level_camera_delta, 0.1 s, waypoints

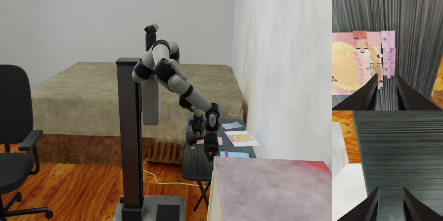R 213 741 1358, 1 100 0, 11 0 99, 28. L 190 795 1734, 1 100 0, -99 1 12, 22. Base. Camera 822, 0 34 94, 100 0 0

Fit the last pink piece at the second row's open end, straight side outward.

R500500501499500500499 L497501502500500500499 B500500500
